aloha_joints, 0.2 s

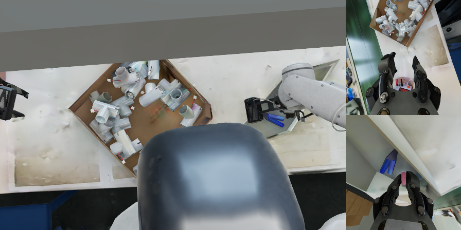R joints -12 -34 -18 -95 -47 -37 54, 354 -312 22, 0 -9 -100, 100 7 0, 11. L joints -46 -31 82 -78 84 -27 64, 369 383 234, 0 -67 -74, -91 30 -27, 42. Camera 126 32 1257, 18 -1 -98, -8 -100 0
[-0.805, -0.534, 1.437, -1.355, 1.459, -0.475, 1.123, 0.35, -0.205, -0.596, -0.310, -1.653, -0.828, -0.651, 0.937, 0.10]

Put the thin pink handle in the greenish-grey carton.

[-0.805, -0.534, 1.437, -1.355, 1.459, -0.475, 1.123, 0.35, -0.207, -0.601, -0.314, -1.649, -0.839, -0.653, 0.930, 0.19]
